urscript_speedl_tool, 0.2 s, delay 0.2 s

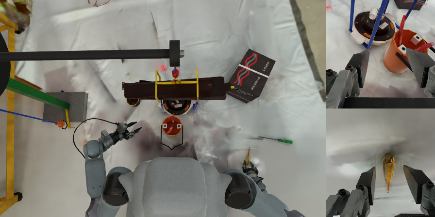R 468 1574 -72, 11 84 53, -98 0 20, 39. L -237 1324 154, 71 51 48, 67 -30 -68, 49. Camera 1591, -6 98 19, 100 6 0

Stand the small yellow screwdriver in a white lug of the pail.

speedl(in_tool([0.008, -0.003, -0.003, 0.00, 0.01, -0.01]), a=5) # right
rq_move(255) # right
speedl(in_tool([0.000, 0.000, 0.000, 0.00, 0.00, 0.00]), a=5) # left
rq_move(129) # left
